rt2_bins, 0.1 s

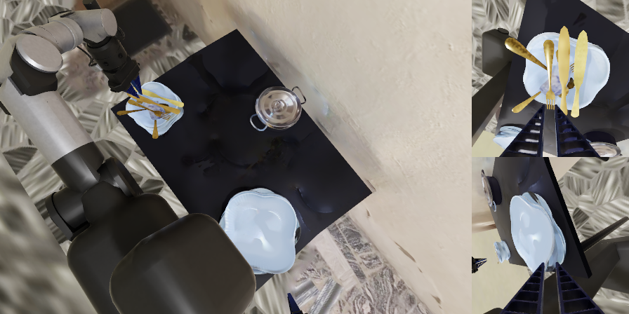R 172 -269 130, 36 66 -65, -31 -58 -76, 18. L 189 555 176, -3 -25 -97, 89 44 -15, 16. Camera 164 -13 1098, 15 19 -97, 78 -62 0

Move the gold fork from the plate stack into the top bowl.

0 128 128 128 128 128 128 210 129 130 130 129 128 128 218
